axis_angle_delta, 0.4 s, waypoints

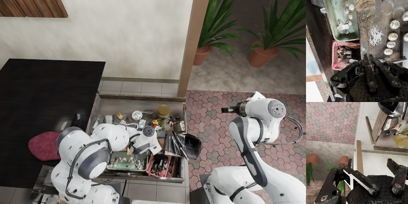R 349 -429 406, 49 1 -87, 0 100 1, 88. L 273 46 38, 1 -1 -100, 96 -28 1, 10. Camera -85 38 1240, 54 -3 -84, -9 -100 -2

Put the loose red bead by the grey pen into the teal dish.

left position: 0.0 -0.1 -2.3; gripper: 1.1
